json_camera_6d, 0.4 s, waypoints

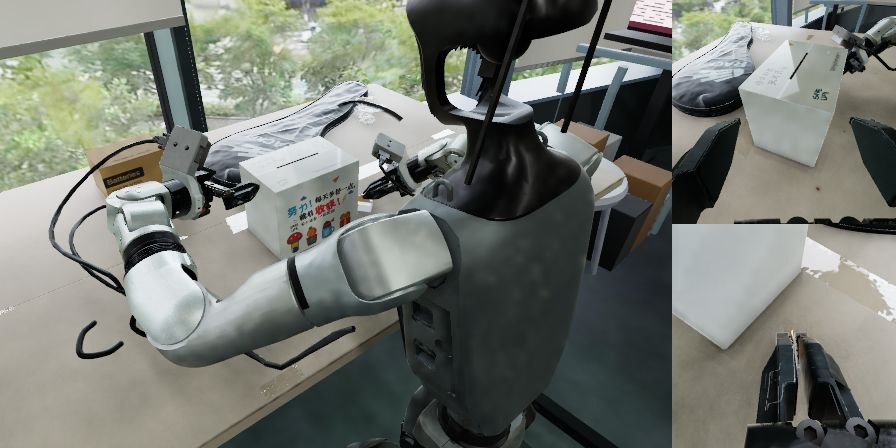R 63 -59 915, -79 37 50, 22 -58 78, 5. L -155 -64 688, 49 -29 82, 86 29 -41, 81. Camera 537, 0 -80 -60
{"right": {"position": [0.063, -0.059, 0.915], "rotation": [-0.579, -0.725, -0.374, 0.220, -0.581, 0.784], "gripper": 0.005}, "left": {"position": [-0.155, -0.064, 0.688], "rotation": [0.121, -0.909, -0.398, 0.863, 0.295, -0.410], "gripper": 0.081}}

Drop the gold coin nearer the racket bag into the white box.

{"right": {"position": [0.062, -0.061, 0.910], "rotation": [-0.578, -0.725, -0.375, 0.221, -0.581, 0.783], "gripper": 0.000}, "left": {"position": [-0.155, -0.064, 0.688], "rotation": [0.122, -0.910, -0.397, 0.863, 0.295, -0.411], "gripper": 0.082}}
